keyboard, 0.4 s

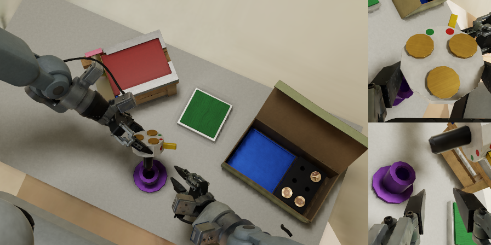R -23 1208 164, -54 56 63, 27 -60 75, 35. L -89 1166 235, 73 53 -43, 15 -74 -66, 78. Camera 1380, 0 97 24, 100 0 0

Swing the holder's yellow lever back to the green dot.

R> d15 f36 s10 k28 e2 l1 x9 L> a3 f17 s25 i25 e4 l3 x40
